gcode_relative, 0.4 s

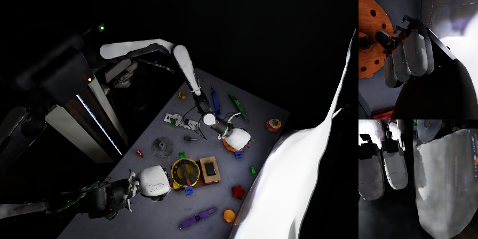R 399 -93 213, -10 9 -99, -64 -77 -1, 19, tips 10 93 77, 10 48 81, 20 74 15, 38 74 5, 55 71 -2. L 563 338 32, 1 25 -97, 100 -6 0, 32, tips 23 -99 75, 22 -41 77, 18 -72 14, 37 -71 3, 52 -70 -7. Camera 555 -161 951, -28 41 -87, 83 56 0

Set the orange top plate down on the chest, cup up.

T1 G91 G1 X0.0 Y0.0 Z0.0 A0.0 B0.0 C0.0 S26.0
T2 G91 G1 X0.3 Y-0.1 Z-2.9 A0.2 B0.1 C-0.4 S0.0
T2 M100 (thumb) 0.4 3.3 -0.8
T2 M100 (index) 0.2 -2.2 -0.7
